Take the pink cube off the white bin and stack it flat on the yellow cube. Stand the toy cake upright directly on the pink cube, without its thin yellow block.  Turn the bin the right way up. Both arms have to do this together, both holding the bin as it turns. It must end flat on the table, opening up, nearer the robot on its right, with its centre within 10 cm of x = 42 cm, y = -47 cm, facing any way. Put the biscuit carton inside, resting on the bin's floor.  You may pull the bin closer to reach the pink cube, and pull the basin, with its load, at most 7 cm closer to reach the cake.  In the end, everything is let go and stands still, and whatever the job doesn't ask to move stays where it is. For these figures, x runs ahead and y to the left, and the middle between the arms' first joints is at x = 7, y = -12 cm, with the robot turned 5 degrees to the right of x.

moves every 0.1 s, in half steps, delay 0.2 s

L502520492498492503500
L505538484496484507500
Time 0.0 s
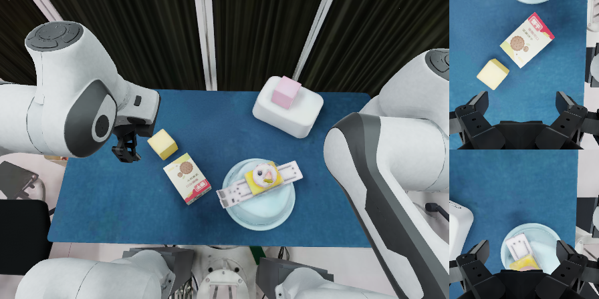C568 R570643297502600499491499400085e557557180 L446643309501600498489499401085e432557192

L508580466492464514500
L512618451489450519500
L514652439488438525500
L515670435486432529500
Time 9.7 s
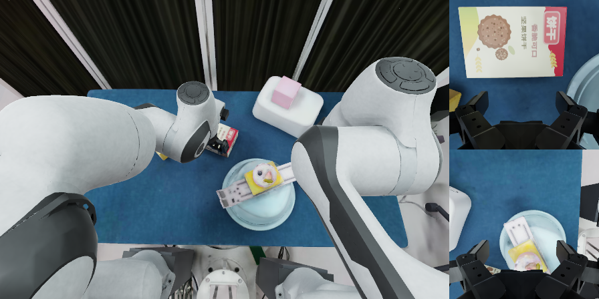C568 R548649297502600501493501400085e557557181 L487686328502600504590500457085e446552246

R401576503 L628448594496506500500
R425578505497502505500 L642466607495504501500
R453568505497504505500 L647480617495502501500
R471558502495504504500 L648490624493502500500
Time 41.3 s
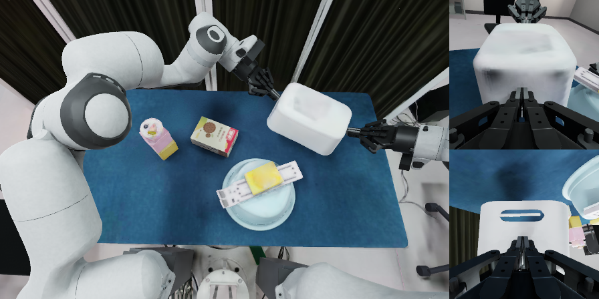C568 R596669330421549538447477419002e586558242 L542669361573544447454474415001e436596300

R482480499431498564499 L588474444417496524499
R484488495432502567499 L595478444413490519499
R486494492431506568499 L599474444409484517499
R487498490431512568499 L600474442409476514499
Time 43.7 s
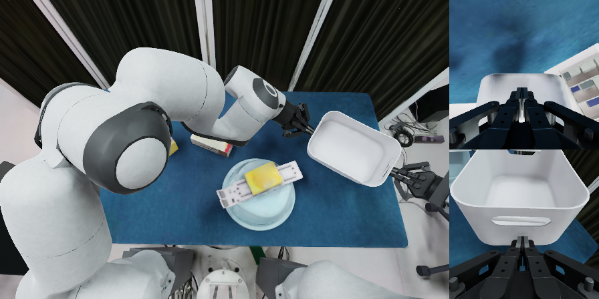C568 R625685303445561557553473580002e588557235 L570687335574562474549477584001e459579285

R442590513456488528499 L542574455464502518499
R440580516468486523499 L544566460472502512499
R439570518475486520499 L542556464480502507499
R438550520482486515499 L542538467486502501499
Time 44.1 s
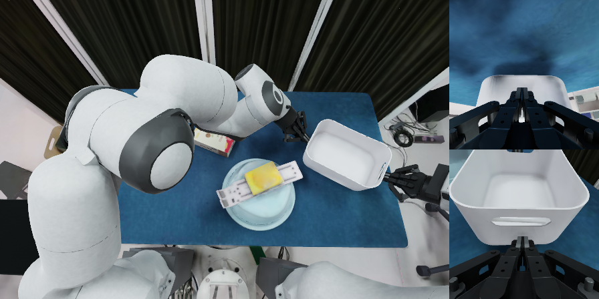C568 R625696302441565547555490583002e593561241 L570697333567566466550494586001e464583287

R438534520488488514499 L541522468489502498499
R436518519489488512499 L540506467492502498499
R435508520491488511499e484506528 L538500466
R433502519491488511499e482502524 L536500465
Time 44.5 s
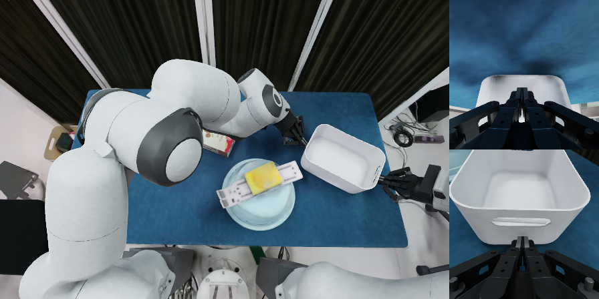C568 R626702302439566544555495584002e596565246 L571703333566565463550498587001e466588290

R433502519491490511499 L536502465
R433502519493490512499 L534502464
R433502519493490512499 L534502464
R433502519495490513499 L534502464
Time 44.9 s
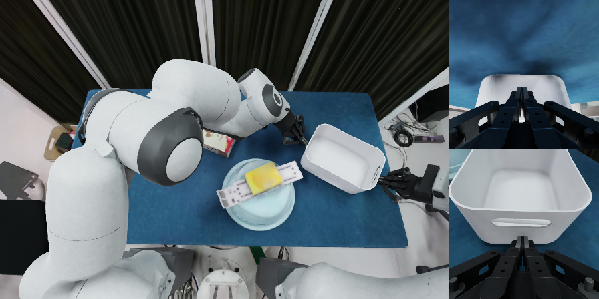C568 R626702302439567543554495584002e596565247 L571703333566565463550498587001e466588290

R433502519495490513499 L534502464
R433508519494490515499 L536508465
R433516519495490513499 L534514464
R449514512495490513499 L520514473
R463512504495490513499 L506516482
R480504495495490513499 L489510491
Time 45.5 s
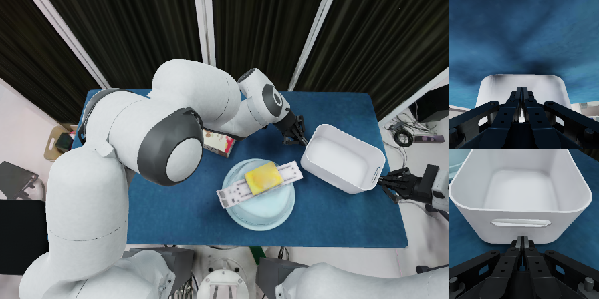C568 R626703301439567543554495584002e597566247 L571703333566565463550498587001e466588290

R495496485495490513499 L471506502
R510480478499488506499 L459492511503506499499
R526468471500484500499e493496500 L447478520511510497499
R535424467514468480499e467468469 L427458530532528493499
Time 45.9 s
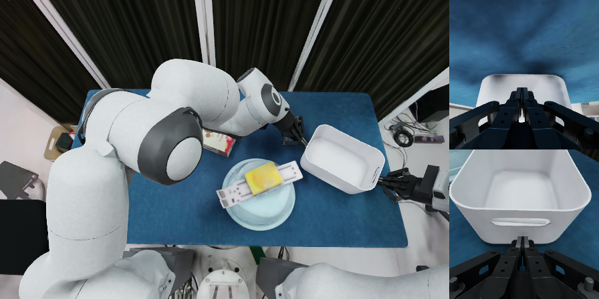C568 R625702301436564542553497585002e597566247 L570702333566564461551500586001e465588290

R535382467525454464499 L408440532549544491499
R517346478535438451499 L385442528563560488499
R495322488544430444499 L367452523571570485499
R453352501544426444499 L349470514572576486499
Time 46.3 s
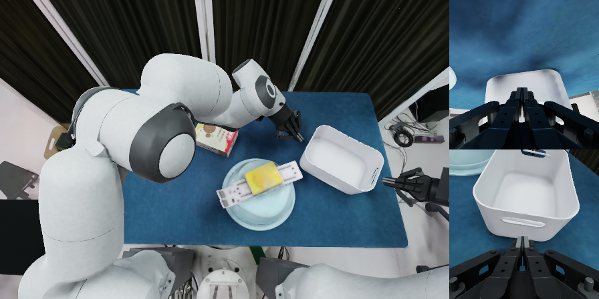C568 R633687298437568538530476592002e591561240 L561695339562568460569477568001e460584289

R419394504543426446499 L340486509572580486499
R369458515541422445499 L335492506570584487499
R336508523539416440499 L335494506567586488499
R316534530538410439514 L337492506563588488514
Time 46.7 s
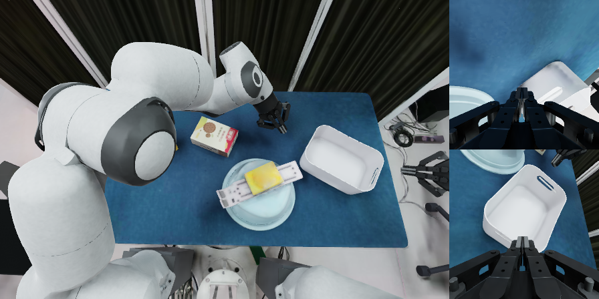C568 R623669302443575534486450585002e578553227 L543692343553576462585452521001e454577286

R309542531538406439500 L337490506561590487500
R314536531537404440506 L340488505558594487506
R322530533537404443494 L340488505555594488495
R327526536535404447495 L341488503551596488495
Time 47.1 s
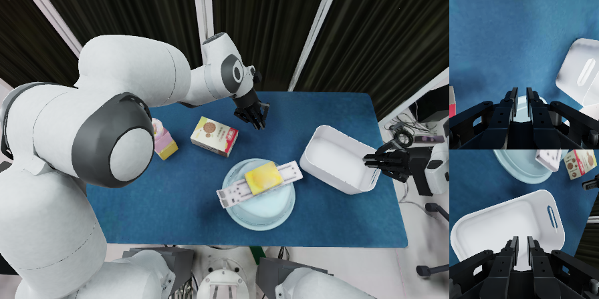C568 R598674309451583526441446560015e569550220 L525692346543583464579446472015e448573283

R329526540534404448500 L344486502548598489500
R329526545532402452500 L344486502545600489500
R330528547531400453500 L347486502543600490500
R331530548528398456500 L348486500537602491500
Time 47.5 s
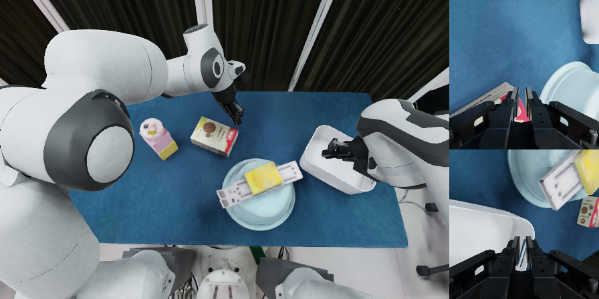C568 R570678316462591518409459511010e562550217 L505691350532589467547455425010e442570280

R337534551524396458500 L349486498535602492500
R339540555519392458500 L359490497527596493500
R339542567516392461500 L367492495525592493500
R346544571513396466500 L388506491519578495500
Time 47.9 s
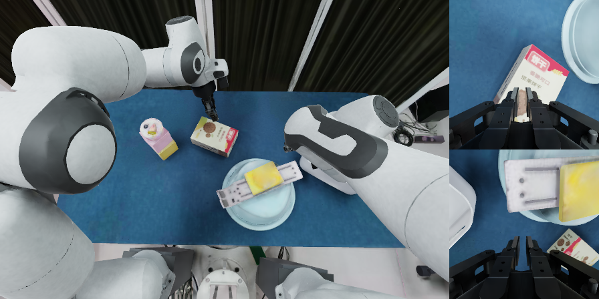C568 R543681321473595513412481457010e558550222 L485690354520593470498470405010e438567278

R351546574510402471500 L403518488514566496500
R380556565508420479500 L427526483510546499500
R404562558507436483500 L445530482507532500500
R440562544504456489500 L465524484505518499500
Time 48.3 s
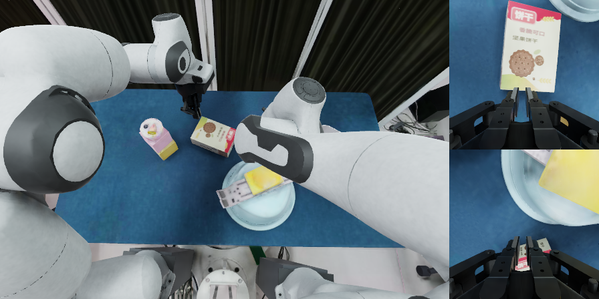C568 R520685328483598506442495418010e555553235 L472691355512595471463477410010e435567277

R462554534505472491500 L475518488505510499500
R479536525505484496500 L478514490503506499500
R488518521506490497500 L478512490
R492506518506492497500 L478512490
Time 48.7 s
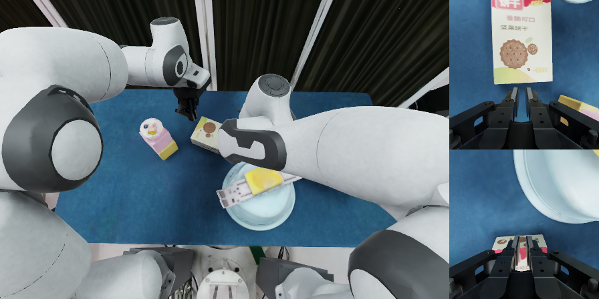C568 R513693331486599503457497410010e553556245 L470693355510595472457478412010e434567277

R493500517506494497500 L478510490
R494500515506494497500 L478510490
R493502512506494497500 L478510490
R493502512506494497500 L478510490
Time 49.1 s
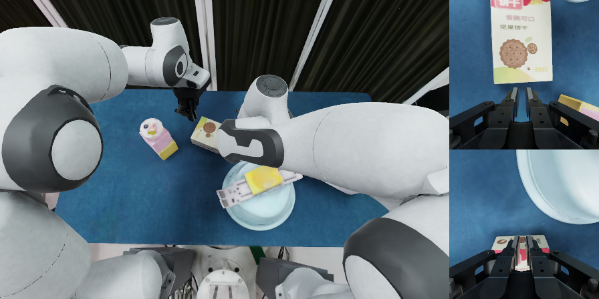C568 R513694332486599503458497410010e553557247 L470693355510595472457479412010e434567277

R494502510506494497500 L478510490
R494502510506496497500 L482510492
R494502510506496497500 L488506493
R494502510506496497500 L497500494
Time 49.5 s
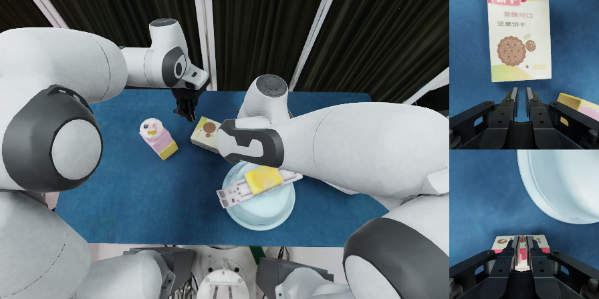C568 R513694332486599503458497409010e553557247 L468695354510595472456479413010e434567277

R494502510506496497500 L502494497
R494502510506496497500 L504494498
R495504509 L504494498
R494504506 L504494498
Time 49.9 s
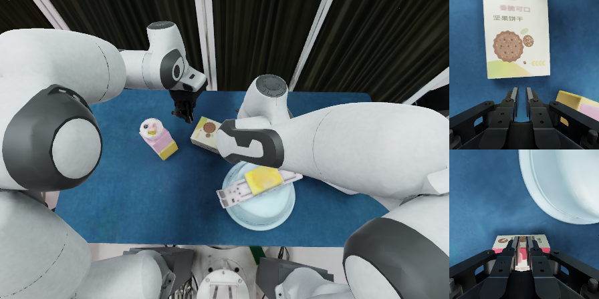C568 R512693333487599505460499408010e552557247 L467695354510595472456479413010e434567277

R498506503 L504492498
R501504503 L504494498
R502504504 L502494497
R502504504 L502494497
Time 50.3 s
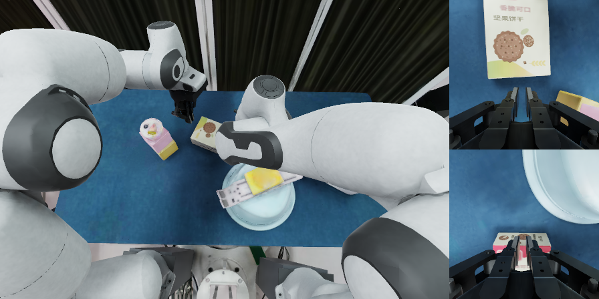C568 R512694333487599506461500408010e552557248 L468695354510595472456479413010e434567277

R501504503 L502494497
R501504503 L502494497
R501504503 L502494497
R501504503 L500494496
R501504503 L500492496
L500492496
L499494497
L499494497
L499496497
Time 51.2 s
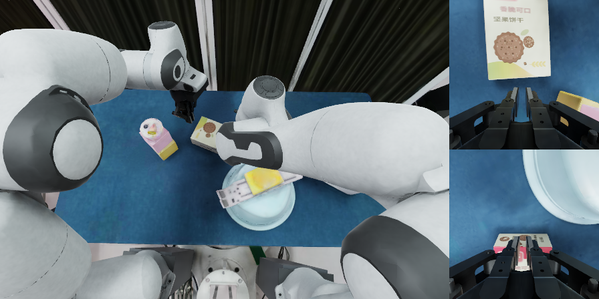C568 R512694333488599506460500409010e552557248 L468695354510596472456479413010e434566276

L499496497
L500494496
R499510502 L500506496
R500522500 L500518496501498498500
R500540500 L500536496
R500556500 L500552496
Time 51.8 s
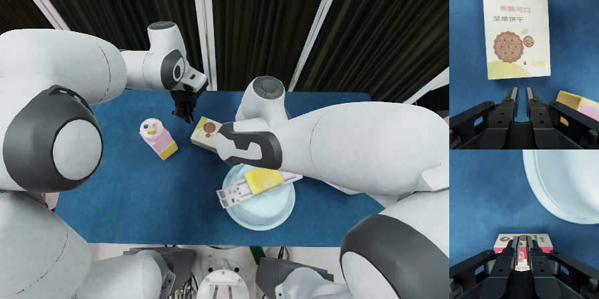C568 R512695333488599506459501409010e552558249 L467695354510596473456479413010e434567277

R498560499 L504558498
R498556499 L506560501
R495542501 L510550503
R490526506 L513540505
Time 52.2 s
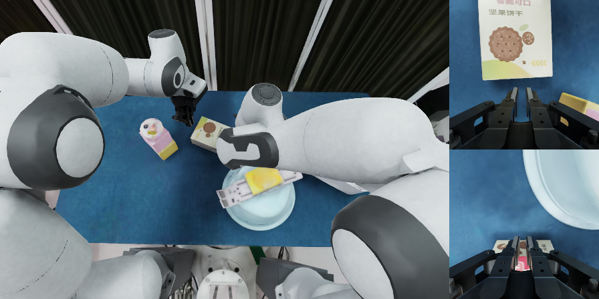C568 R512704333488599506459500409010e551561254 L467702352510596473457480412010e435568278

R485510510 L517526503
R482500511 L518518501
R480496511 L521512500
R478496510 L524510498
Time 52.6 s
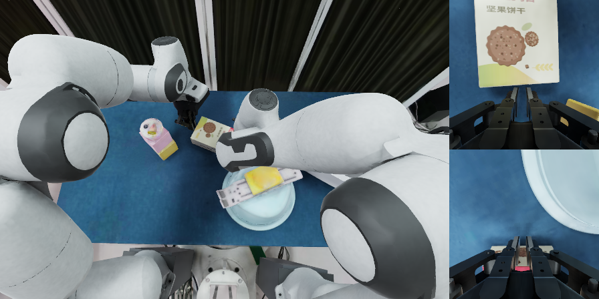C568 R510707334488599506459500409010e550563257 L469705351511596473456480412010e435569280

R475498511 L528510495
R471498514 L535510492
R465498517 L538510490
R459498518 L545510487
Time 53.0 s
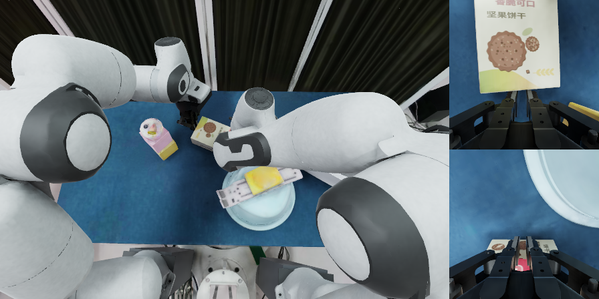C568 R509706335488599506459501409010e550563258 L470705351510596473455480413010e435569280

R462492517 L545504487
R462486517 L543498486
R462468517 L543478486
R460450516 L542460483
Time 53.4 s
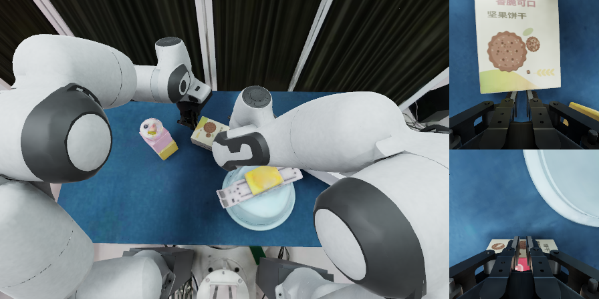C568 R509706335489599505459500409010e549563258 L471705352510596474455481413010e436569279

R460422516 L541434482496496500500
R461398515501498505500 L541414477495496501500
R463386509501498505500 L542406476494496499500
R463384504503498506500 L545408473492494498500
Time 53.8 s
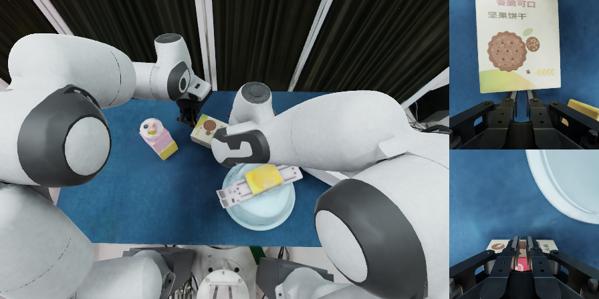C568 R508702336490599504459500409010e549562256 L470700353509597475455482413010e436567277

R465402501503498506500 L548428472491494495500
R465424501502500508500 L548448472491494495500
R466448499502500508500 L550472473490494494500
R464464498501502510500 L550488473491494492500
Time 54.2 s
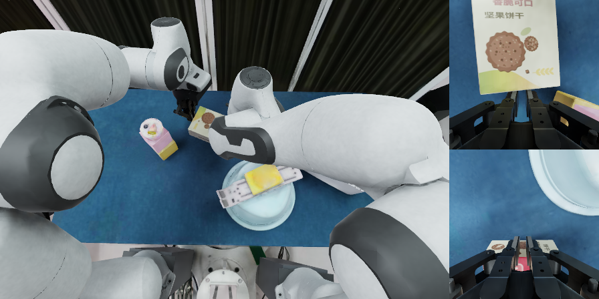C568 R508691337492600505460501408010e550558250 L470688353506597477455482413010e437563271

R464472498501502510500 L550496473489492491500
R464474498501502510500 L550496473489492491500
R464474498501502510500 L550496473489492491500
R463474500501502510500 L550496473489494491500
R463474500501502510500 L549496475489494491500
R463474500501502510500 L549496475489494491500
R463462500501502510500 L550484473491494492500
R464450498501502510500 L550472473491494492500
R466418499501502510500 L552440474491494492500
R469390498501502510500 L553412473491494492500
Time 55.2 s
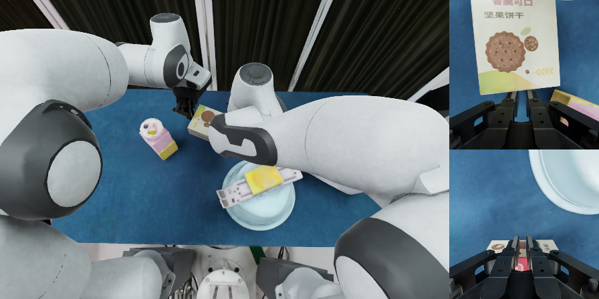C568 R508689337492600505460501408010e551557247 L470686353506597477455482413010e438561269

R479364497501502510500 L564386472491494492500
R491352492503500511500 L575374470491496495500
R519368483503500511500 L605390461491498495500
R544392475503500511500 L633414454491498495500
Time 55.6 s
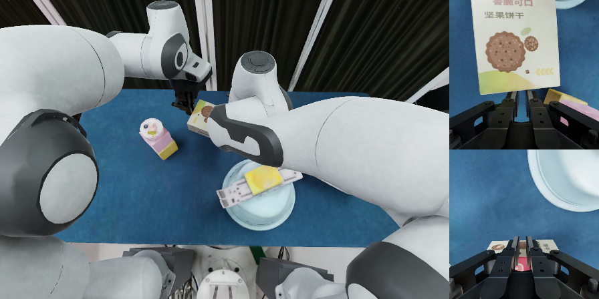C568 R510677337493600504459501409010e552554240 L471674353506597477455482412010e439559264

R578426464503500511500 L667448446491498495500
R601452457503502511500 L690474439490498497500
R613470452503502511500 L702488434490500497500
R614476450503502511500 L705494436490500497500
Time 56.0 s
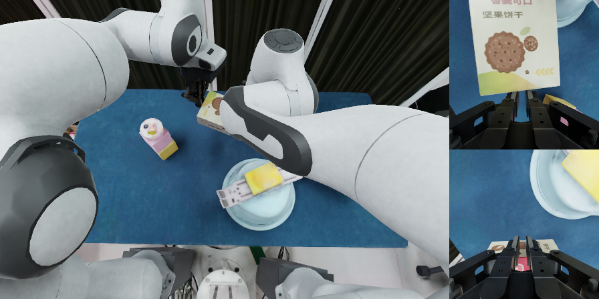C568 R524665334493600504457500410010e556551228 L485663350504598479454483413010e442556259

R610476450505502512500 L704498442490500497500
R604476452505502512500 L703502448489500498500
R600476451505502512500 L702506455489500498500
R600476451506502510500 L701508456491502499500
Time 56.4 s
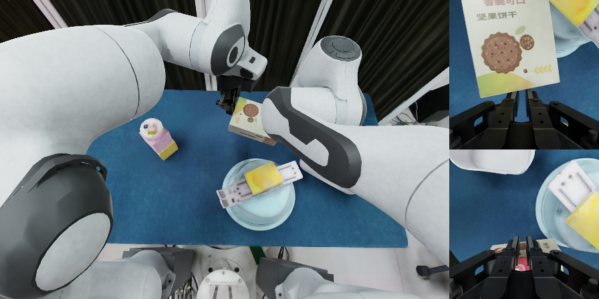C568 R549665328494600503455500411010e559550220 L509661342503598479453483413010e448557260

R600478451506502510500 L701508456491502499500
R601478452507500508500 L702506457491502499500
R603478453505500507500 L703506456489502498500
R605478454504498505500 L705504457489500498500
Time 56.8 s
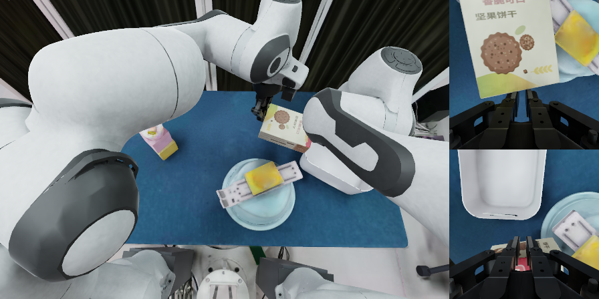C568 R572665321492600504451499413010e562549214 L532662336500598480451483415010e455562265

R605480454504498505500 L702506457490500497500
R604482456503498506500 L702508457490500497500
R595492460503498506500 L693516461489500496500
R587498465503498506500 L685522463489498496500
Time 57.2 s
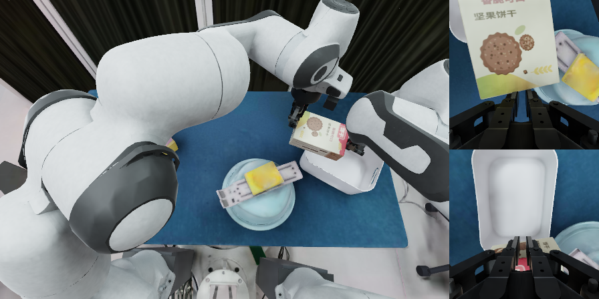C568 R598665314492600505448500414010e564550211 L559662330497598480448482417010e467571272

R562518476503496506500 L657542473490496494500
R541538489501494505500 L632560479491494495500
R512554503501494505500 L600568486491494495500
R494562510501494505500 L576568488491494495500
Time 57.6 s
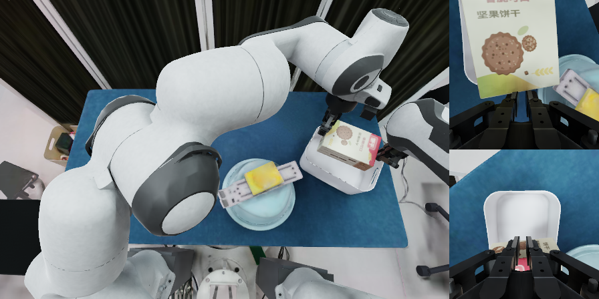C568 R612666307492600506447501415010e566550212 L575666326497598479446481418010e476580276

R480554514501494505500 L561552491493492496500
R472542516503494506500 L552536491494492494500
R466522515505494507500 L546516492497492494500
R461508515506496510500 L544502491497492494500
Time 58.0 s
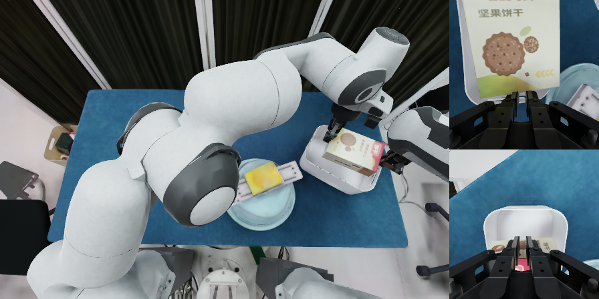C568 R617675306494600504448500415010e568550217 L580676326496597477446479418010e482587279

R460498514506496510500 L542496492497492494500
R460496514507496511500 L540494491497492494500
R460496514507496511500 L538496490496492495500
R460496514507496511500 L538498490496492495500
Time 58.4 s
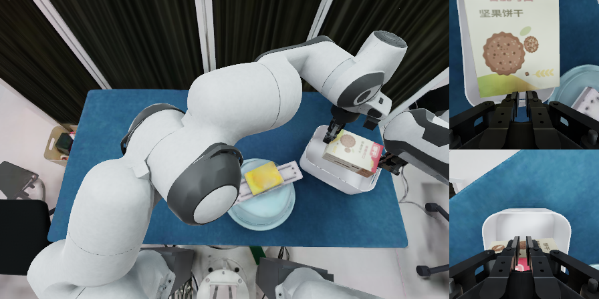C568 R617677306494600503448500415010e569550220 L580677326497597477446479418010e482588279

R460496514506496510500 L539498488496492495500
R459496515506496510500 L538500487496492495500
R459496515506496510500 L538500487496494495500
R458506513507500508500 L537512489496496495500
R455518511507504508500 L536522490496500495500
R451536509507506508500 L536540490496504495500
R449552505506510510500 L536556493496506495500
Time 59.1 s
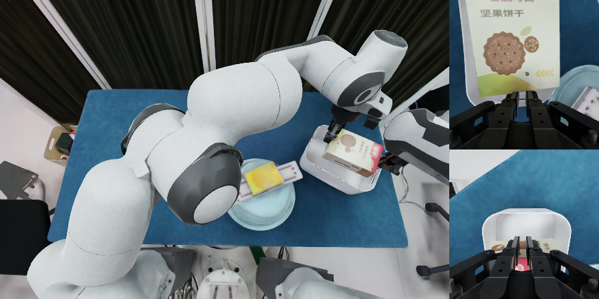C568 R617677306494600504448500415010e569550220 L580677326497597478446479418010e482589279

R450564506506510510500 L536568493497506494500
R453568510504508509500 L537574491495504493500
R455570513505504507500 L537574491495502493500
R456570516505500507500 L536572490495500493500
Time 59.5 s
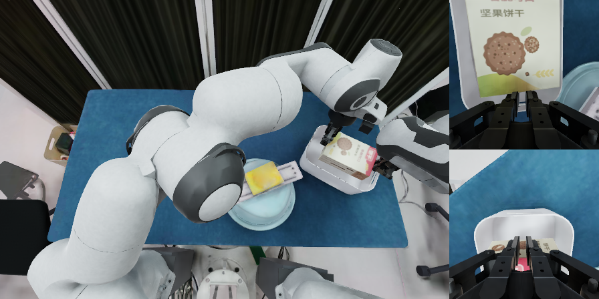C568 R616685305493600505444500417010e570551225 L580685327495597478443479420010e484592280

R458566517505498507500 L535568488497500494500
R459564515505498507500 L536564486497500494500
R460556514505498507500 L535556483497500494500
R460550514505496507500 L535550483497498494500
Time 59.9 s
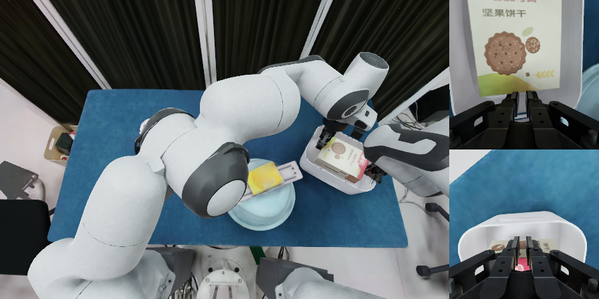C568 R616695305493600505442500418010e572553233 L580695327495597478443479421010e485596282

R459540515503496506500 L535542483495498493500
R459532518503496506500 L532536484495498493500
R459522520505496507500 L531528486497498494500
R460516521505496507500 L533522487497498494500
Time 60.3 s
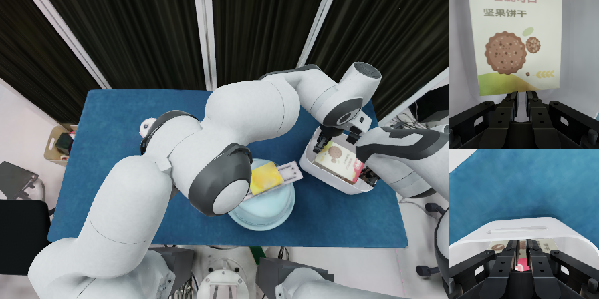C568 R616703304493600505442500418010e573555240 L581702327495597478443479421010e487599283

R459508523505498507500 L531520486496498495500
R460506521503498506500 L531520486496498495500
R460506521503498506500 L531520486496498495500
R460506521503498506500 L531520486496498495500
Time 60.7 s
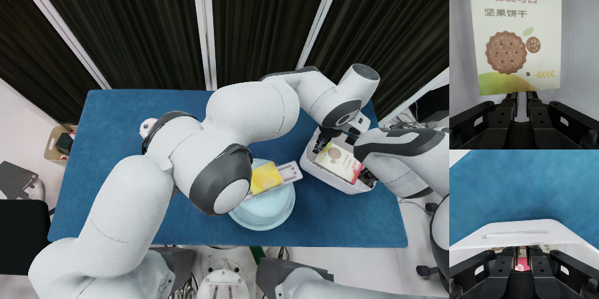C568 R616704304493600505442500418010e574555242 L581702327495597478443479421010e487600283

R460506521503498506500 L531520486496498495500
R460506521503498506500 L531520486496498495500
R460506521503498506500 L531520486496498495500
R460506521503498506500 L531520486496498495500
R472504516502496504500 L521518491498496496500
R483502509501494503500 L512516495498494499500
R494500503500492500500 L503514499500492500500
R504500498498490499500 L495512504501490503500
R506498497498490499500 L493512505502490504500
R510498494498492499500 L490510506502490504500
R507488495 L491498504502490504500
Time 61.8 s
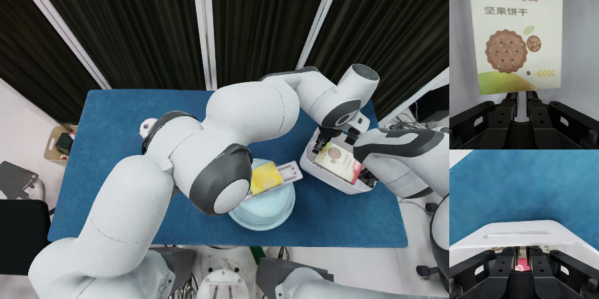C568 R616704304494600504445500417010e574555242 L580703327495597478443479420010e487600283

R503480495 L493484505502492504500
R500458493 L493460505501492503500
R495436493 L491436504501492503500
R492404491 L486408504501492503500
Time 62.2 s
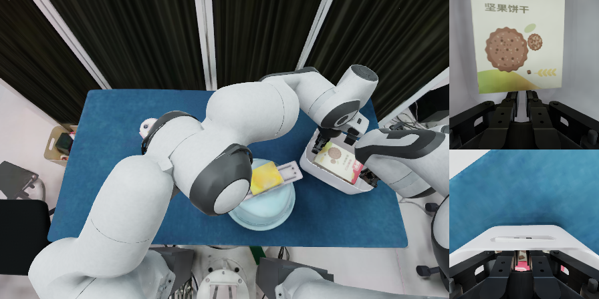C568 R619703305496600504447501415010e574555240 L580703328495598479444480420010e486598282

R491378488 L483386502500492504500
R491362483501500505500 L478374501498492503500
R491358479503500506500 L478370499495492504500
R493374475503500506540 L478388499492490502540
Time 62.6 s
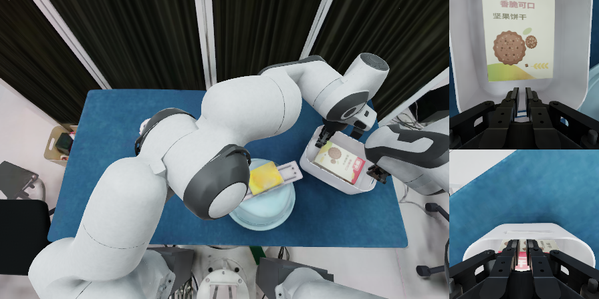C568 R620690305497600502447500415010e572552231 L580689330494598482443482420010e485593280

R497392473501500505540 L480406498491490499540
R497424473500500504540 L485434498491490499540
R496448475498500503540 L488456497491492499540
R493470480498500503540 L493476496489492498540
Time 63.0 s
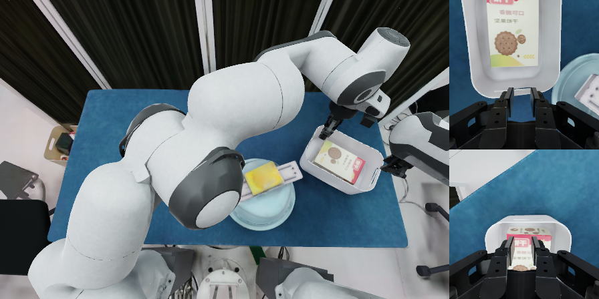C568 R621673304496600504447501415036e569550218 L577673330494598483444482419035e482587277

R490484481498500503537 L497488494489492498538
R489490482498500503524 L499494495489494498526
R489492482498500503512 L499494495489494498514
R489492482 L500494493489494498500
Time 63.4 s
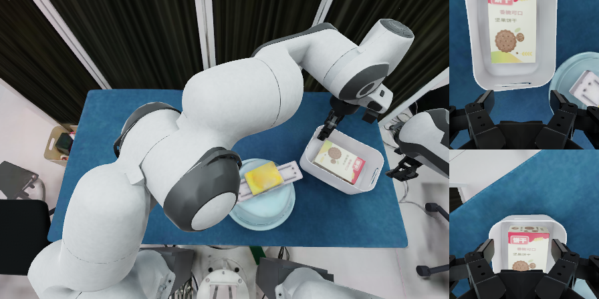C568 R622671304496600504447501415085e568550214 L576671331493598483445482419084e481585277

R489492482 L500494493489494498500
R489492482 L500494493489494498500
R489492482 L499494495489494498500
R490490485 L500494496489494498500
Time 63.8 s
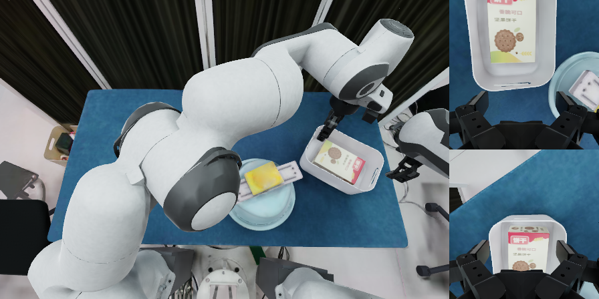C568 R622671304495600504447501415085e568550214 L576671331493598483445482419085e481585277

R490490490 L501494498492494498500
R492492493 L503496499494494499500
R491498495 L504498498494494499500
R493500496 L504498498494494499500
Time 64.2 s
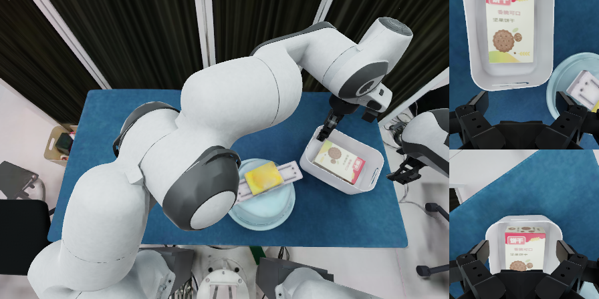C568 R621670302494600503446500416085e568550213 L576670330493598481445481419085e481585277

R491502495 L504498498494494499500
R491502495 L504498498494494499500
R491502495 L504498498494494499500
R493502496 L503498499494496499500
R493502496
